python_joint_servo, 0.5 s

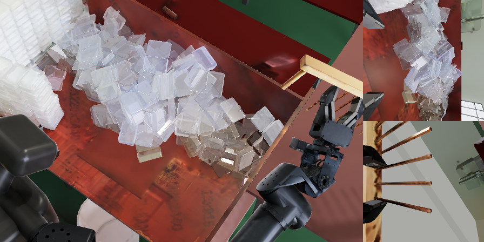R joints -80 -57 64 -56 67 5 -29, 698 -469 606, 83 27 49, -50 76 42, 61. L joints 72 13 7 -150 10 5 -1, 248 233 152, 94 -14 -31, -15 -99 -1, 107. Camera -42 -631 1457, 41 38 -83, 69 -73 0
right.servo_j([-1.389, -0.999, 1.122, -0.976, 1.167, 0.090, -0.502])
right.gripper.move(0.061)
left.servo_j([1.254, 0.222, 0.124, -2.612, 0.166, 0.094, -0.021])
left.gripper.move(0.107)

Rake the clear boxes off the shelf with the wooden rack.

right.servo_j([-1.310, -0.995, 1.130, -0.983, 1.156, 0.162, -0.545])
right.gripper.move(0.019)
